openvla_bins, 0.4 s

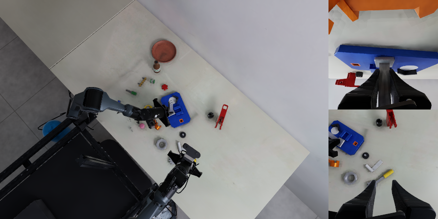R 106 220 1098, 27 -13 95, 81 56 -16, 29. L 29 11 1338, 64 -7 76, -43 -86 28, 18. Camera 1337, 0 -27 -96

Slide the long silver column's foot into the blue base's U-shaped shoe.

128 128 128 128 128 128 73 128 128 128 127 128 129 0
